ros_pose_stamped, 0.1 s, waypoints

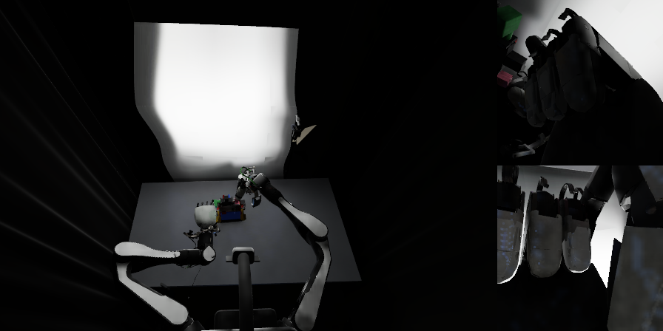R 528 13 209, -30 71 -64, -88 6 47, 0, tips 32 86 70, 32 61 75, 25 75 10, 40 75 -2, 55 74 -17. L 437 132 188, 51 -51 -69, 86 21 47, 90, tips 27 -134 72, 31 -17 78, 16 -73 11, 30 -72 -4, 44 -72 -18. Camera -43 -9 1192, 62 -3 -79, -2 -100 3
right_pose: {position: {x: 0.5276, y: 0.0133, z: 0.2086}, orientation: {x: -0.551, y: 0.720, z: 0.409, w: 0.106}}
right_gripper: {position: 0.0000}
right_thumb: {thumb_x: 0.0317, thumb_y: 0.0859, thumb_z: 0.0704}
right_index: {index_x: 0.0324, index_y: 0.0606, index_z: 0.0751}
right_middle: {middle_x: 0.0249, middle_y: 0.0749, middle_z: 0.0099}
right_ring: {ring_x: 0.0400, ring_y: 0.0747, ring_z: -0.0017}
right_little: {little_x: 0.0551, little_y: 0.0742, little_z: -0.0173}
left_pose: {position: {x: 0.4370, y: 0.1323, z: 0.1875}, orientation: {x: 0.628, y: 0.673, z: -0.016, w: 0.390}}
left_gripper: {position: 0.0897}
left_thumb: {thumb_x: 0.0270, thumb_y: -0.1335, thumb_z: 0.0724}
left_index: {index_x: 0.0306, index_y: -0.0165, index_z: 0.0778}
left_middle: {middle_x: 0.0162, middle_y: -0.0728, middle_z: 0.0109}
left_ring: {ring_x: 0.0303, ring_y: -0.0724, ring_z: -0.0037}
left_little: {little_x: 0.0438, little_y: -0.0718, little_z: -0.0178}

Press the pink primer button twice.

right_pose: {position: {x: 0.5280, y: 0.0152, z: 0.2192}, orientation: {x: -0.551, y: 0.719, z: 0.409, w: 0.107}}
right_middle: {middle_x: 0.0249, middle_y: 0.0749, middle_z: 0.0100}
left_pose: {position: {x: 0.4378, y: 0.1320, z: 0.1870}, orientation: {x: 0.629, y: 0.672, z: -0.015, w: 0.390}}
left_gripper: {position: 0.0945}
left_thumb: {thumb_x: 0.0273, thumb_y: -0.1326, thumb_z: 0.0725}
left_index: {index_x: 0.0307, index_y: -0.0170, index_z: 0.0777}
left_ring: {ring_x: 0.0304, ring_y: -0.0724, ring_z: -0.0036}
